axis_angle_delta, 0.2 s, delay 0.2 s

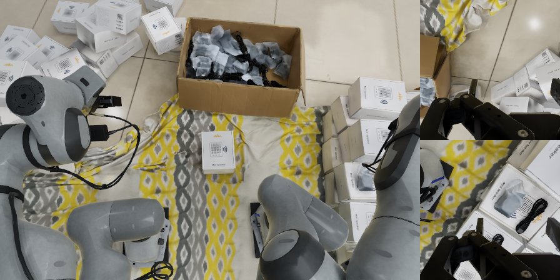R 115 -530 346, -6 10 -99, 48 -87 -11, 77. L 343 310 377, 43 2 -90, 0 100 2, 87. Camera -42 -7 1080, 33 -1 -94, -5 -100 -1

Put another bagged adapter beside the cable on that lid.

right position: 11.1 5.4 -0.2; rotation: -0.24 0.04 0.97 23.1; gripper: 7.7
left gripper: 8.7
